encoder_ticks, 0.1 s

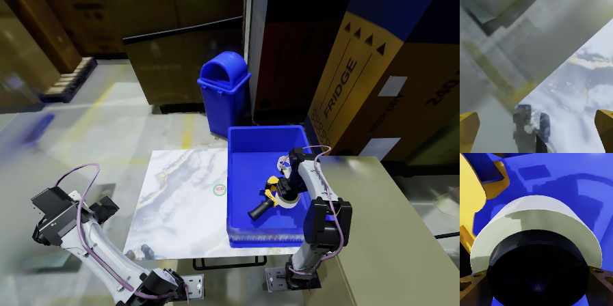R joints -8 102 84 -73 1 -15, 316 -279 115, -3 -1 -100, 11 -99 1, 70. L joints 51 75 90 -74 2 3, 190 456 285, 35 38 -86, 74 -68 0, 94. Camera -47 16 889, 62 -4 -78, -7 -100 -1
1955,3208,3002,1214,2056,1878,70,2630,2900,3068,1208,2069,2081,94

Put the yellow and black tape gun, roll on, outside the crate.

1953,3189,3012,1192,2048,1870,29,2630,2900,3068,1208,2069,2081,94
